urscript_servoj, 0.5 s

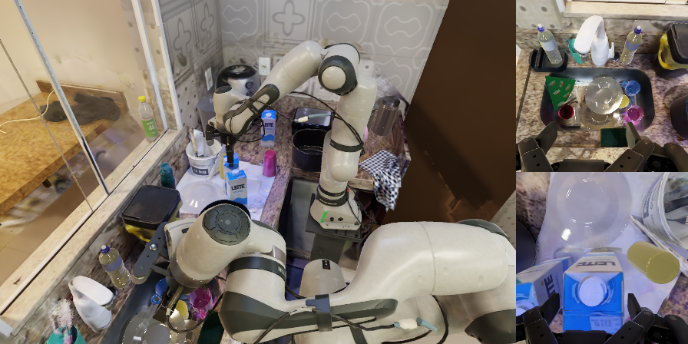R joints 10 -4 -17 -140 -2 135 -27, 462 -363 171, -2 0 -100, 35 -94 -1, 89. L joints 7 -63 5 -163 -2 127 11, 350 360 377, 47 -2 -88, 0 -100 2, 89. Camera 72 623 1031, 19 -72 -66, -97 -26 0
servoj([0.1742, -0.0716, -0.3029, -2.4465, -0.0367, 2.3504, -0.4631]) # right
rq_move(1) # right
servoj([0.1279, -1.1003, 0.0813, -2.8446, -0.0420, 2.2240, 0.1909]) # left
rq_move(0) # left

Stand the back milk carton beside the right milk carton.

servoj([0.1736, -0.0344, -0.3044, -2.4779, -0.0270, 2.4384, -0.4576]) # right
rq_move(115) # right
